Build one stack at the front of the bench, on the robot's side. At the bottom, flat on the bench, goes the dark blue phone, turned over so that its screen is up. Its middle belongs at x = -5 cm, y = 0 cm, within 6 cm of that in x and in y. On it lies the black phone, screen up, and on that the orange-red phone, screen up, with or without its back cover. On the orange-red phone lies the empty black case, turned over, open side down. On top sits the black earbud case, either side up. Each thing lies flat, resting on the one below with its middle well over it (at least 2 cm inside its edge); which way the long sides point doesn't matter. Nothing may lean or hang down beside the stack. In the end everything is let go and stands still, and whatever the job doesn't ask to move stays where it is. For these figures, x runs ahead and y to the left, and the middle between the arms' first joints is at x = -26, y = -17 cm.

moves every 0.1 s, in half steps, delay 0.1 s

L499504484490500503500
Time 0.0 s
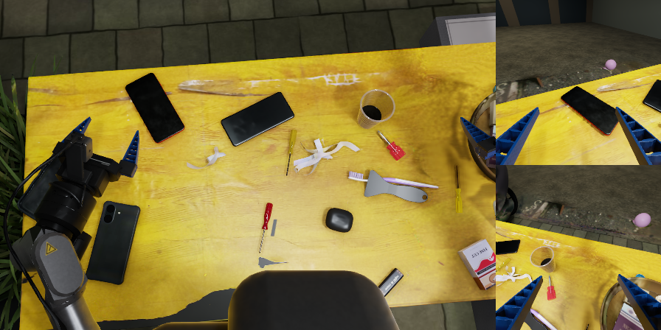C575 R607696329468559574592502538101e620684222 L430724332528526592596499471101e433720209

L498510470480498505500
L495516448467496510500e446478473
L494520432455496511500e426470477
L495524420449500515500
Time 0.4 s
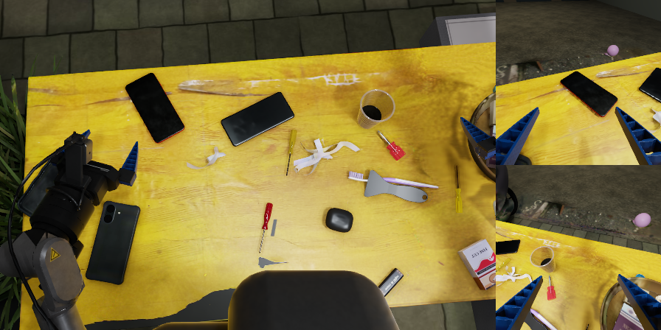C575 R607696329468559574592502538101e620684222 L429726324525544586597496474101e427717206

L495522418447498515500
L493518420447496517500
L495516420447498517500e371410524
L495518420447500515500e337354523
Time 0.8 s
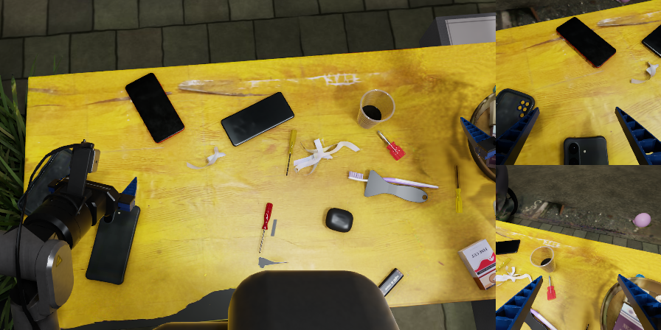C575 R607696329468559574592502538101e620684222 L428732306517577562598496479101e412708210

L490530410443502518500
L490530412445498518500
L489526419447498515500e438364570
L489522429455500513500e464392566
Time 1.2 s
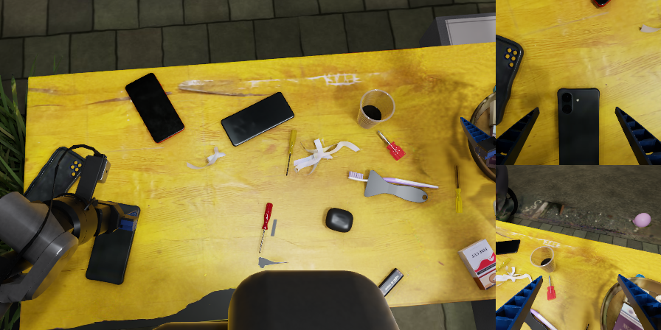C575 R607696329468559574592502538101e620684222 L427737288508596526598497482101e387681218

L490520441461498513500
L495524460472498508500
L497524478484500505500e500480528
L499514488492500503500e499484514
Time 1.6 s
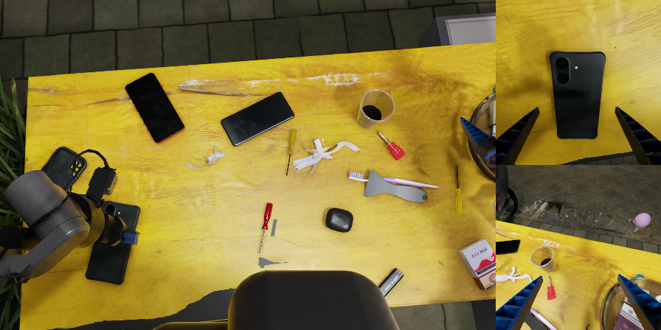C575 R607696329468559574592502538101e620684222 L426742277501600502599500484101e383668229

L498504498
hold
hold
hold
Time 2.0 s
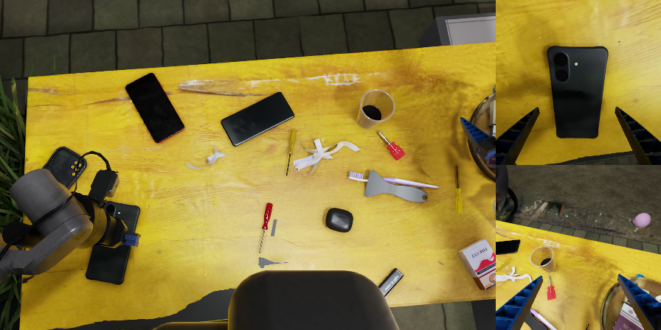C575 R607696329468559574592502538101e620685221 L426743276500600500599500484101e383666231

R477502491497498510500 L500518504
R453506483493494518500 L500536506
R420510469490490531500 L504540504e503500510
R397512461487486541500e496506474 L502534502500502500500e499486512
R383516454485484547500e494510468 L496522500
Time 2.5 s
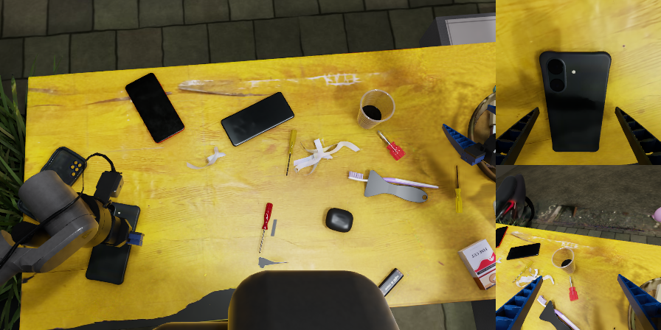C575 R594697325454556569588520543101e618688221 L426750277500600500599500484101e384668232

R380522450483486549500 L498516498
R374520448483484551500 L500508500500500498460
R374516448483484551500 L500504500500500498460e497470512
R374516450483484551500e462544474 L500502500500500500460e497464514
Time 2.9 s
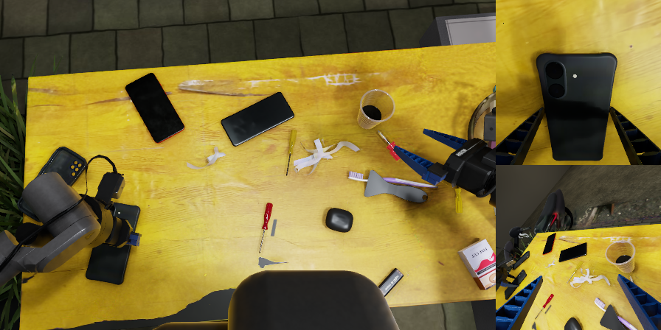C575 R569700315428542556569555547101e614694216 L426752277500600500598500483084e384667232

R372516448485484551500e456546473 L498502500500500502460
R376518446483484549500 L500502500500500500460
R378514448483484551500 L500500500500500500460
R393510455487486545500 L500486500e499470508
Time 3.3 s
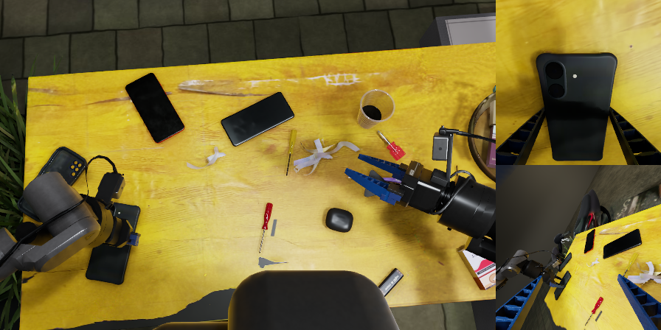C575 R543702304412517543538580546101e604704211 L426752277500600500599500483082e384662234

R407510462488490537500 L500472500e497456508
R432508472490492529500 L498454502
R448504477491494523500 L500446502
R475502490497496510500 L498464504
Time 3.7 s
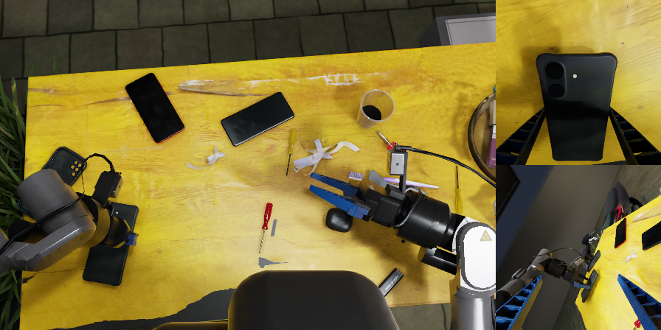C575 R526704297407498536514590541101e593712208 L426746277500600499599499483082e383656235

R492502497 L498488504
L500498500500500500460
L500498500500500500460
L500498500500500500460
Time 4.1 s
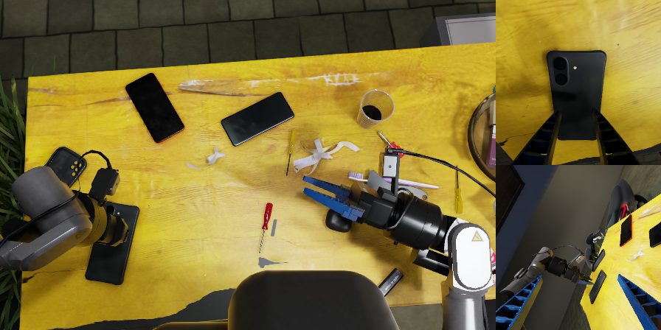C575 R524704296407496535511591541101e591713208 L426743277500600500599500483033e383653235

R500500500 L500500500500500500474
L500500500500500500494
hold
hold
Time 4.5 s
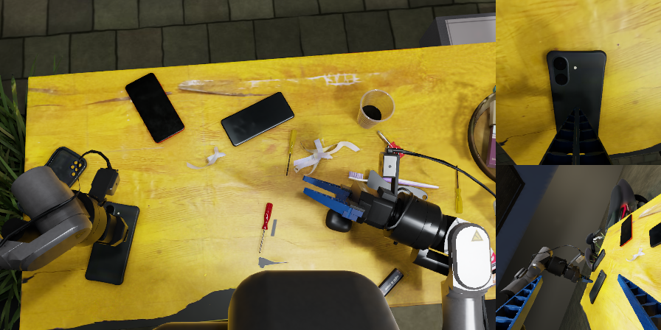C575 R524704296406495535511591541101e591713208 L426743277500600500599500483000e383653235

L500500500500500500540
L500500500500500500540
L500500500500500500540
L500500500500500500540
L500500500500500500540
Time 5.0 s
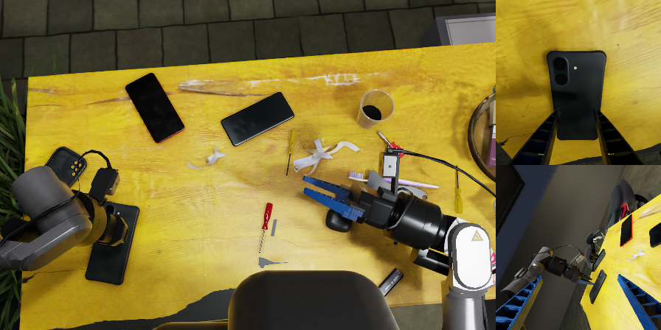C575 R524704296406495535511591541101e591713208 L426743277500600500599500483051e383653235

L500500500500500500540
L500500500500500500526
L500500500500500500511
hold
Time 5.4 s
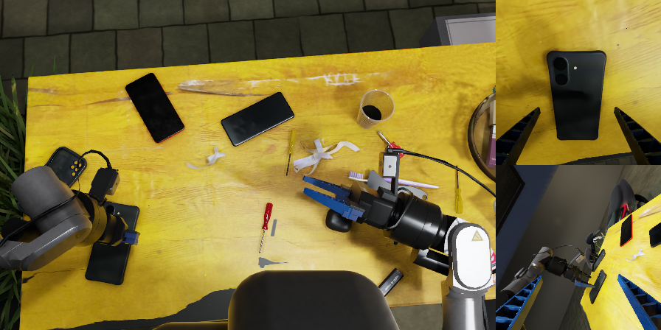C575 R524704296406495535511591541101e591713208 L426743277500600500599500483099e383653235

hold
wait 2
L500518498
L498538498
L500542494
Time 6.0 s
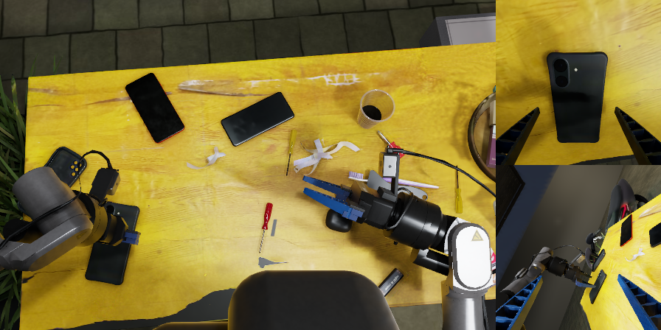C575 R524704296406495535511591541101e591713208 L426745278500600501598500483100e383654235

L500536496
L502526498
L502518498e503500508
L500510498500498500460e501492508
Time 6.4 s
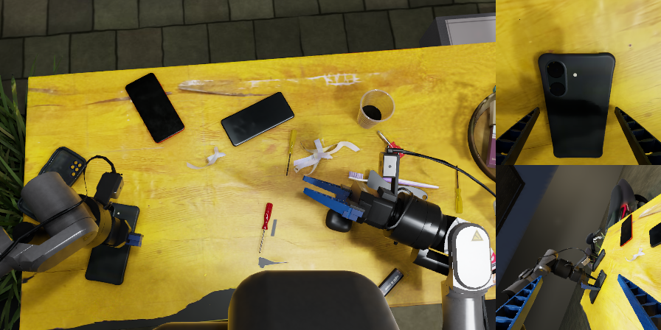C575 R524704296406495535511591541101e591713208 L426752277500600500598500483100e383659235

L496504500500498502460
L498502502500500500460
L500500502500500500460
L500500502500500500460
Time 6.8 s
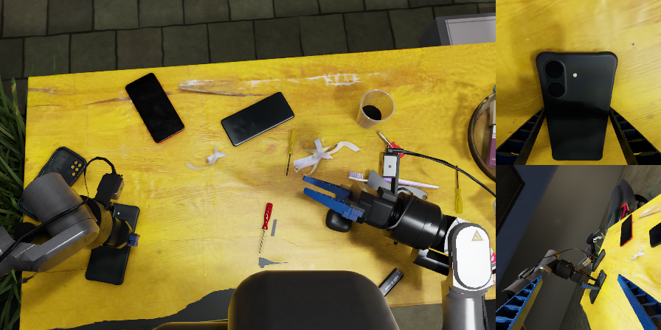C575 R524704296406495535511591541101e591713208 L426752277500600500599500483082e383658236

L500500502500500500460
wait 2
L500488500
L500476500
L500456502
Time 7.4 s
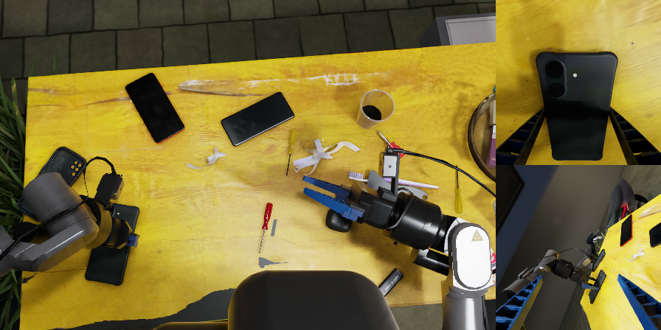C575 R524704296406495535511591541101e591713208 L426751277500600500599500483082e383657236

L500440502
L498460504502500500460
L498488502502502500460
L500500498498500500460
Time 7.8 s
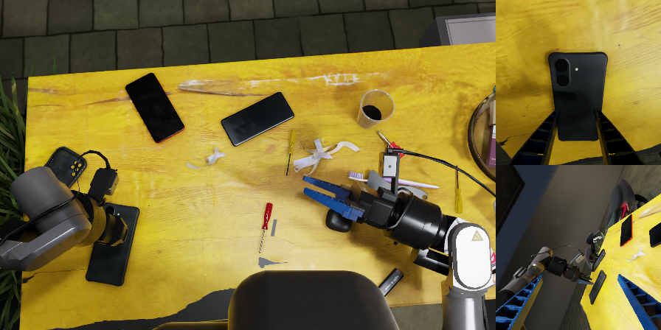C575 R524704296406495535511591541101e591713208 L426743277500600501599500483032e383651235

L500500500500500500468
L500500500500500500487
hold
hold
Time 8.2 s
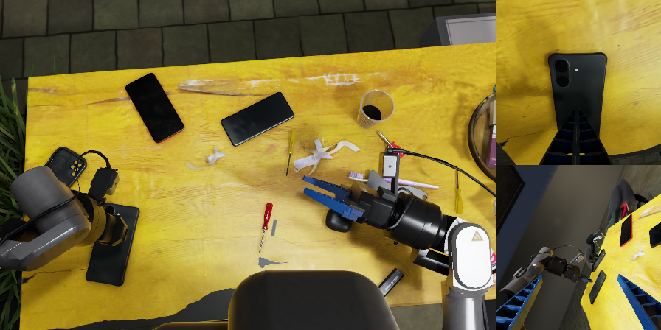C575 R524704296406495535511591541101e591713208 L426743278500600501599500483000e383651235

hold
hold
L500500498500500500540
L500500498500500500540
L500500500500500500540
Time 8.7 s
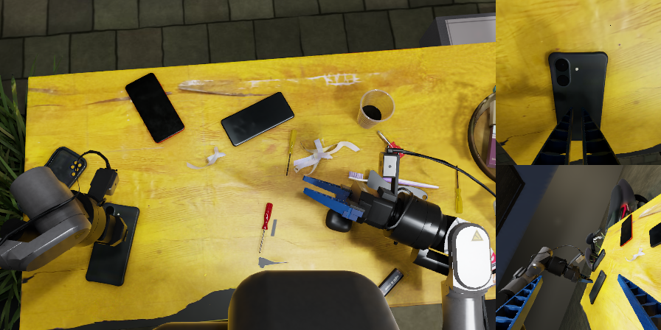C575 R524704296406495535511591541101e591713208 L426743277500600500599500483020e383651235

L500500500500500500540
L500500500500500500540
L500500500500500500540
L500500500500500500526
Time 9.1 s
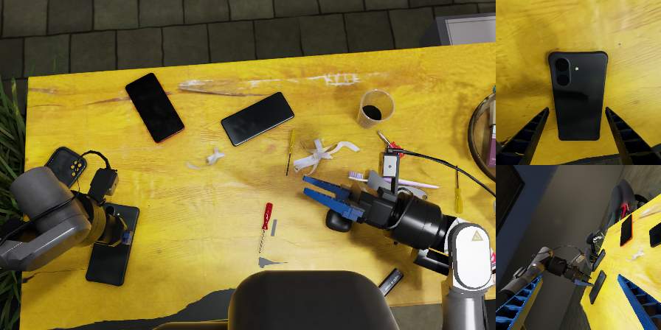C575 R524704296406495535511591541101e591713208 L426743277500600500599500483082e383651235

L500500500500500500511
hold
hold
hold
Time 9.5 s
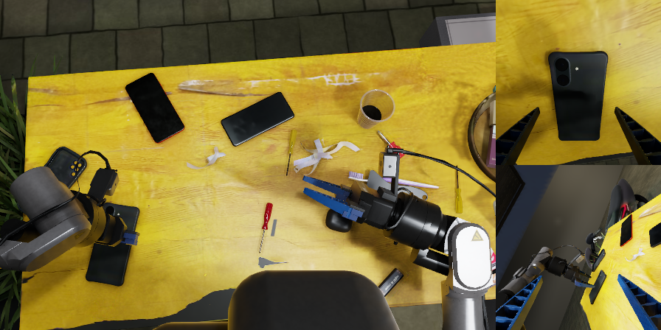C575 R524704296406495535511591541101e591713208 L426743277500600500599500483100e383651235

hold
L499514492
L501528486
L503534484498498500500
L503534488
L499526492
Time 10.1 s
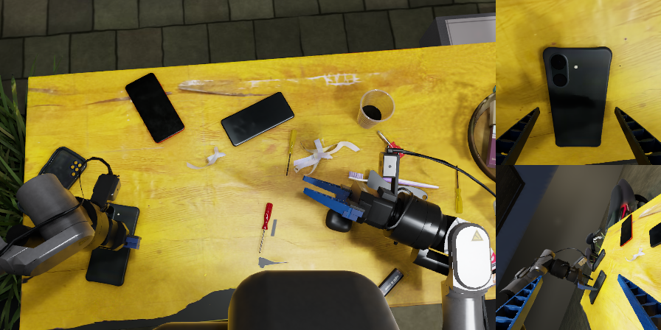C575 R524704296406495535511591541101e591713208 L426748275500600500599500484100e383653235

L500520496
L500516500
L502512498
L500506498500500500460
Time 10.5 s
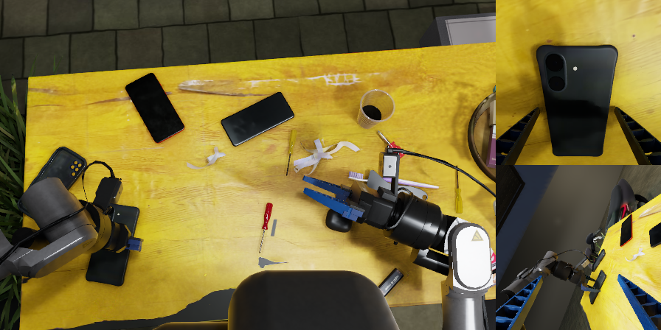C575 R524704296406495535511591541101e591713208 L426752275500600500599500484100e383656235

L500504500500500500460
L500502500500500500460
L500502500500500500460e500492506
L500502500500500500460e500492506
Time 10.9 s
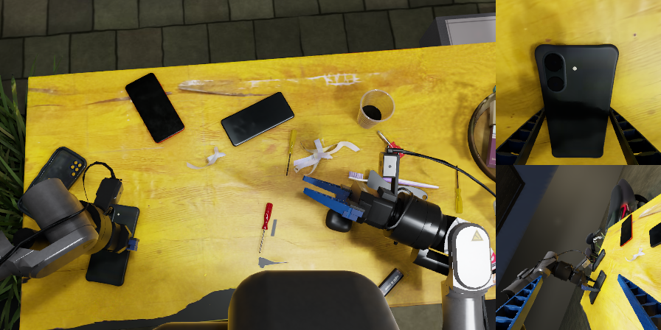C575 R524704296406495535511591541101e591713208 L426752275500600500599500484082e383656235

L500502500500500500460
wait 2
L500500500
L500498500
L500494500
L500490500
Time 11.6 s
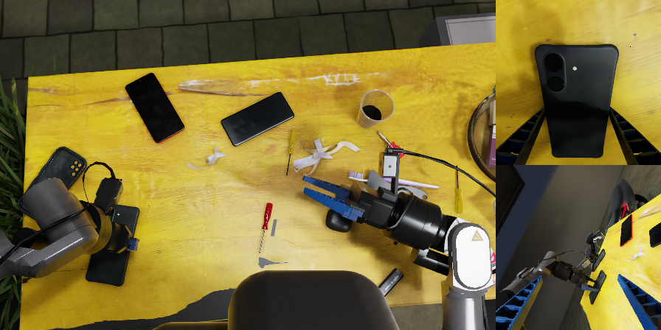C575 R524704296406495535511591541101e591713208 L426752274500600500599500484082e383655235

L500492502
L500496504
L500498504
L500498504
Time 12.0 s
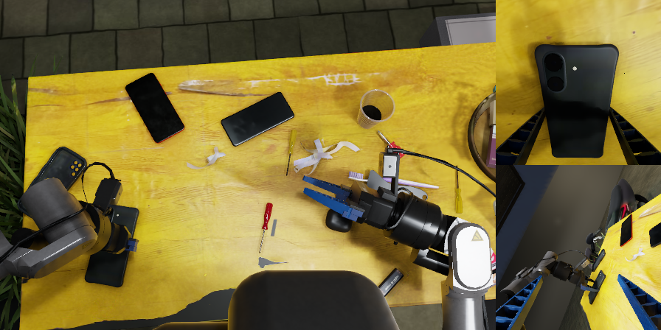C575 R524704296406495535511591541101e591713208 L426751274500600500599500484082e383654235

L500498504
L500498504
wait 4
L500486500
L500472500
L525456510503500486490
L549446521506500472490
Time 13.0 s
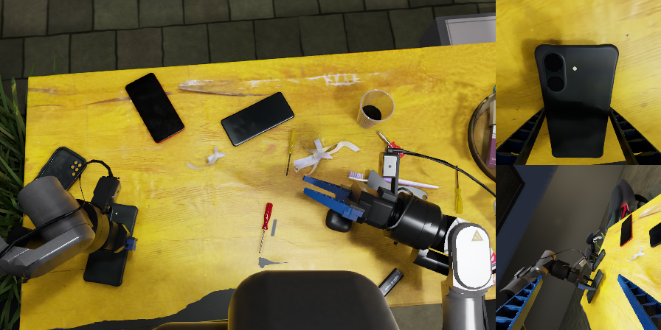C575 R524704296406495535511591541101e591713208 L427747275502600500599498484082e383651234

L568446532509500459490
L582450533511500451490
L586454534511498447490
L586456534511498447490
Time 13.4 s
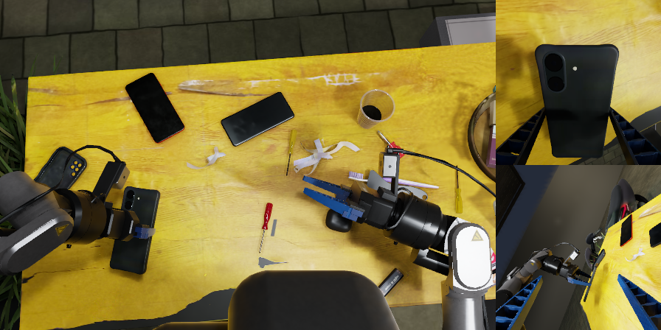C575 R524704296406495535511591541101e591713208 L443736281534594507593467481082e383643232

L587460536511496447490
L589462536510496445490
L590462534508498445490
L590462534508498445490
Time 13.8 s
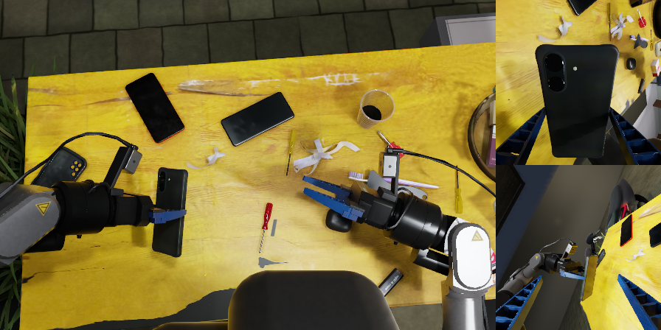C575 R524704296406495535511591541101e591713208 L465725290571568515570432477082e383652231

L595462536510498445490
L592462534510498443490e526644496
L594460534510500443490e544650499
L593458536510498443490
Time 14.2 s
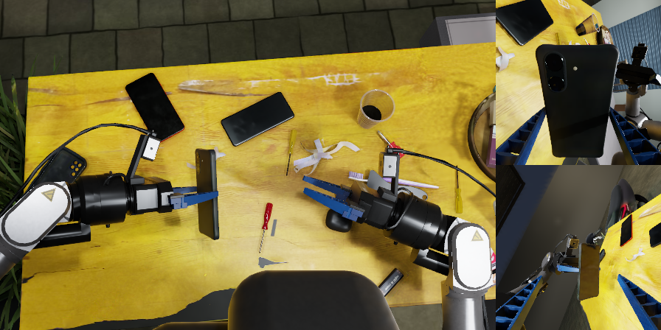C575 R524704296406495535511591541101e591713208 L482718297590538520543414471082e386674231

R501500512 L593458536510500445490
R501500522 L590458534508500445490
R489504539 L578464529507500453490
R477506554498502500500 L568470524507500459490
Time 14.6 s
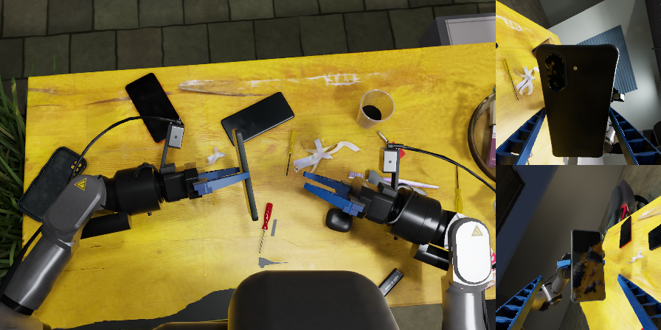C575 R524705299406496535511591541101e591713211 L500710305598500522508407464082e401699233

R452508535 L551476519506500470490
R432512508 L539480511502502476490
R437512492 L520488505501502488490
R453506489 L508494499
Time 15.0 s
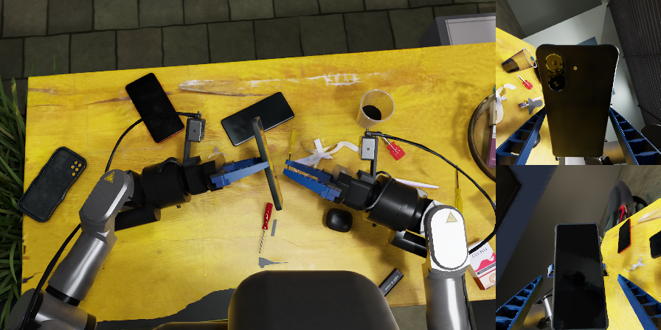C575 R514707305407496536512591540101e587715216 L509706308596480521490409460082e414710236

R471504492
R480504493
R490504497500500500460
R494502498500500500460
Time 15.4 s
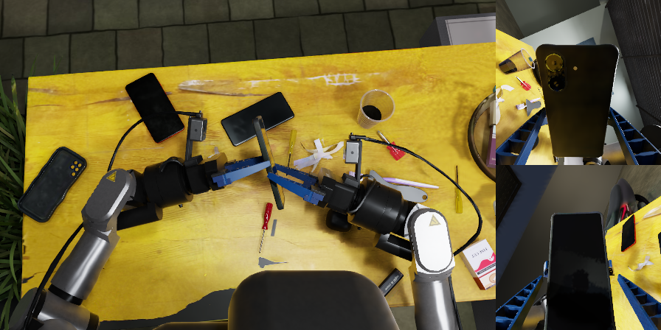C575 R509708304407496536511591540094e584716215 L509706308596479521489409460082e415710237

R498500500500500500460
R498502500500500500460
R498502500500500500460
R498502500500500500460
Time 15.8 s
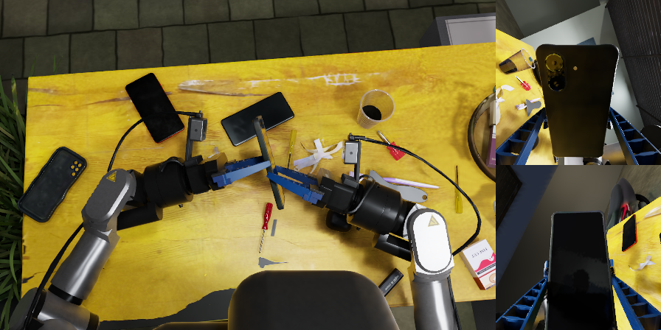C575 R508708303407495536511591540082e584717215 L509706308596480521489409460082e415710237

L500500498500500498520
L500500498500500498520
L500500500500500500516
R500496500 L498506504
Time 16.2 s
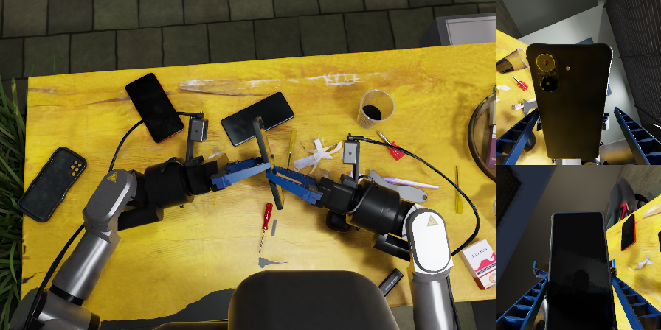C575 R508709303407496536511591540082e584717215 L510705308595478521488409460099e415710236

R500496500 L476510498
L455512493
L432526508507502516500
L423534519514506531500
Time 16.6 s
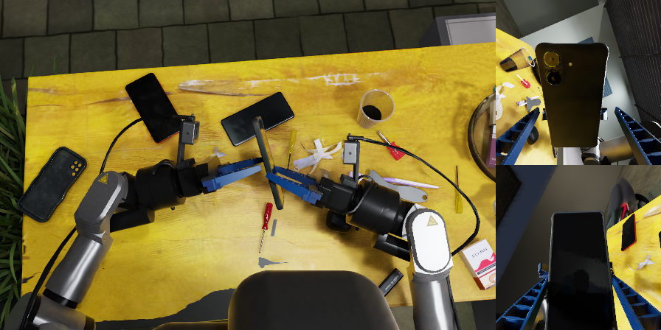C575 R508708303407496535511591540082e584717215 L504707307596480520490409459100e412708236

L430532539523506543500
L445532546525508548500
L453530551525510550500
L459530551525512550500
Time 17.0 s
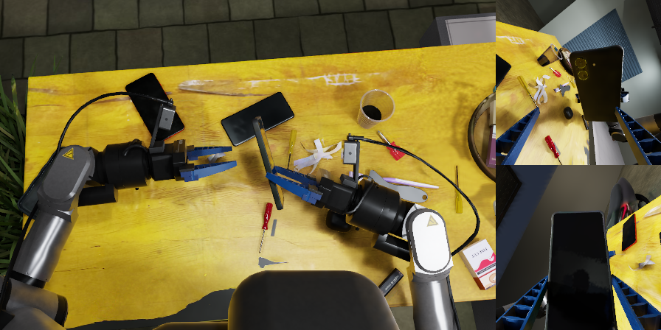C575 R508708303407496535511591540082e584717215 L491715314599508513514417446100e404698244

R492506495506496494490 L463528551525510550500
R483514487511490485490 L465526552525510550500
R470528474518482475490 L465526552525510550500e507454552
R462534466524478468490 L467524554525510550500e511456547
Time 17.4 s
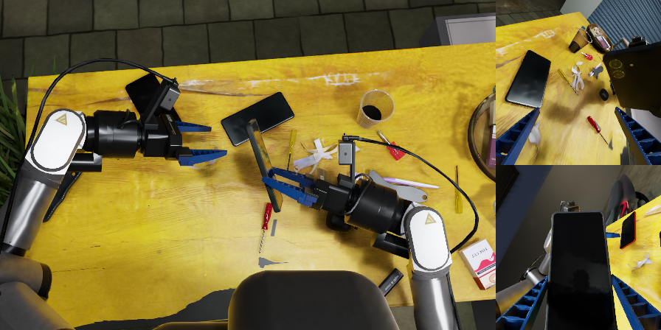C575 R506710302405500531516587546082e585716217 L483722324590542510537438431100e402686256

R455538463528474464490 L469522554525512548500
R451540461530472462490 L469522554525512548500
R451540459530470462490 L469522552525510548500
R451540457532470462490 L471522550525510548500
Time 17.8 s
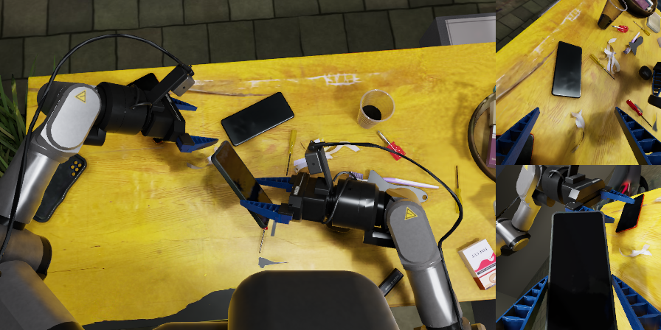C575 R497719294404521515526570566082e588715225 L476728334570570514548468418100e405677265

R451540461532472462490 L477518544523510541500
R451540459530472462490 L480514537518508533500
R451542459532470462490 L486512529514506525500
R453542459532470462490 L491508523509504519500
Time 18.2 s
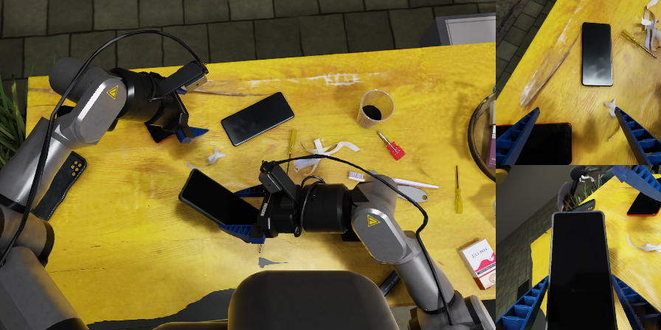C575 R487728286411546504527545585082e587713235 L470732343549584521548494413100e408672270

R451544459530470462490 L497504512505502510500
R449544459532470464490
R451546463530472466490e463478573
R455546463528474466490e459472575
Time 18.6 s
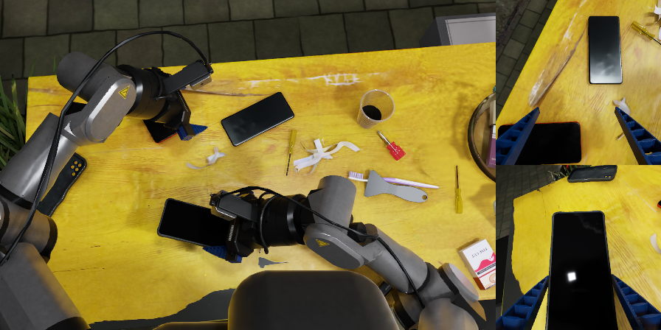C575 R478738278427568500517518597082e580711247 L470732345545586523547499412100e410671272

R468550472524478470490
R470548476519482479490
R485542489509490487490
R496534494504496496490e505484520
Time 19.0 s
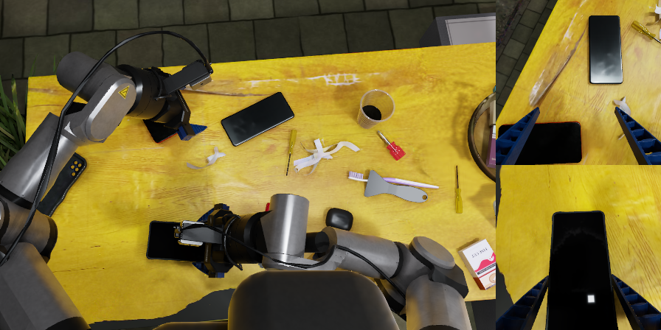C575 R471747273440580502505501600082e573708256 L470732345544587523547500412100e410671272

R500524502e515482521
R506520504
R502510504500502498519
R502506504500502498519
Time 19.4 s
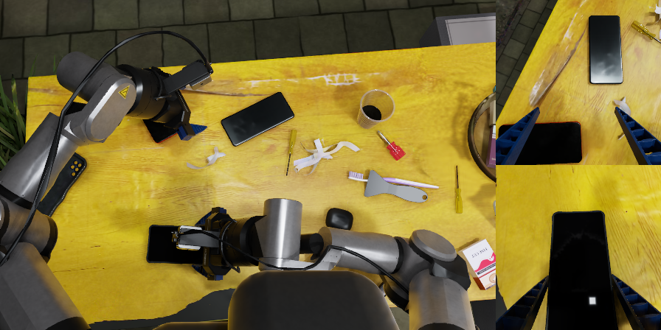C575 R471751272441581502504500600083e574706258 L470732345544587523547500412100e410671272

R502504502500500500516e505492510
R504506504e507492510
R506508504
R504506502
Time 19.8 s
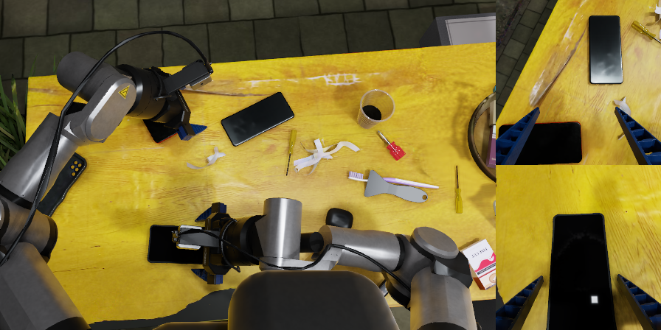C575 R470751273441581502504501600100e574705259 L470732345544587523547500412100e410671272

R502504502
hold
hold
hold
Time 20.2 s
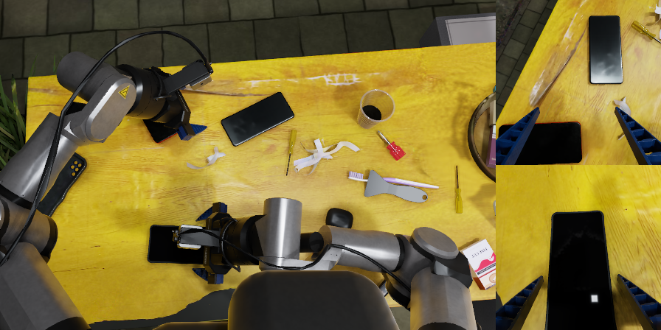C575 R471752273441581502504501600100e574706259 L470732345544587523547500412100e410671272

hold
hold
R502476500 L524506498
R504450500498502502500 L548510497
R519428513483508515500 L586516492
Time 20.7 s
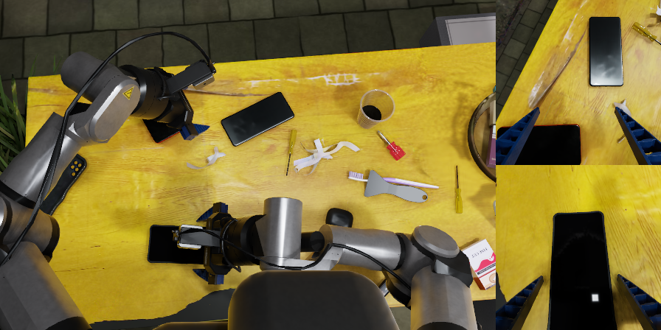C575 R471749272441581502505501600100e576704260 L473733345544587524548500412100e412671273

R537422522468514526500e572472499 L606522493
R551428537462522531500e587476480 L608524491
R554434535458522533500 L594524494
R556442534456522533500 L562528496
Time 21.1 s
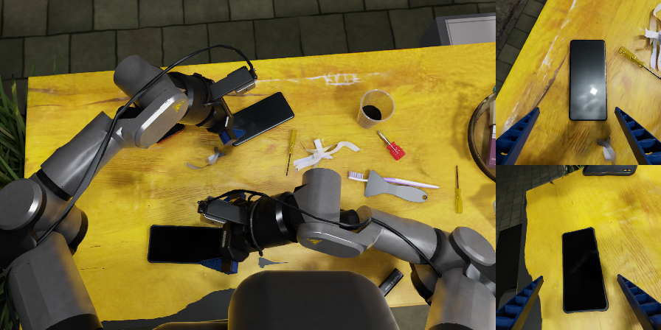C575 R479731276424564488512532594100e589700257 L495739344544586524547500412100e422675278

R558448534456522533500 L538532496
R558450532456524533500 L514520499
R556452534456524533500 L504508498
R556452532456522533500
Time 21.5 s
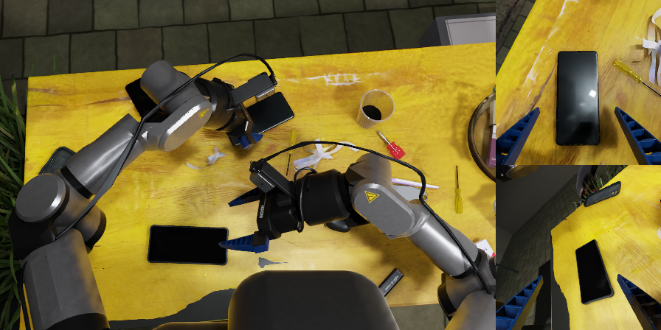C575 R489721281410541483513560579100e598700249 L500742344544586524547500412100e427677279

R558452530456520533500
R556454528456520531500
R554456529456520531500
R548462525462518529500
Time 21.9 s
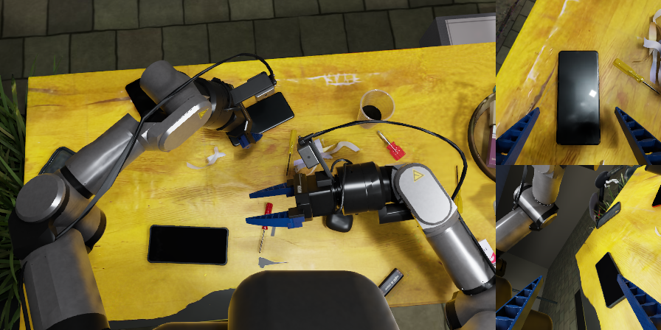C575 R500710287402513488505584554100e601703240 L500742344544586524547500412100e427677279

R541468521468516524500
R529474514475512518500
R523482511483508513500
R512490505493504509500
